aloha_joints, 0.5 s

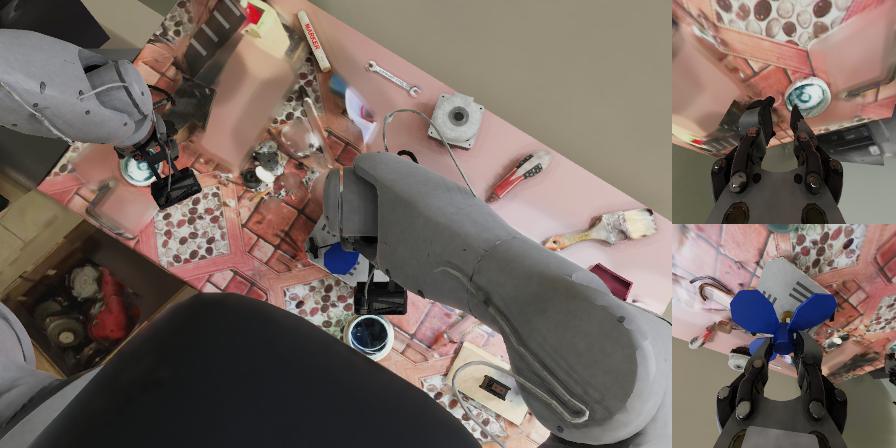R joints 21 -101 -47 -84 -121 -33 -35, 332 43 138, 0 -2 -100, -56 83 -2, 30. L joints -10 -31 62 -97 87 -28 -6, 272 405 43, 0 0 -100, -87 50 0, 19. Camera 198 8 1078, 13 8 -99, 54 -84 0
[-0.177, -0.533, 1.075, -1.698, 1.513, -0.485, -0.112, 0.16, 0.358, -1.760, -0.826, -1.463, -2.105, -0.578, -0.605, 0.25]

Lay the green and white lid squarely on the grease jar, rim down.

[-0.168, -0.533, 1.076, -1.683, 1.518, -0.477, -0.101, 0.17, 0.331, -1.762, -0.799, -1.448, -2.124, -0.615, -0.615, 0.00]
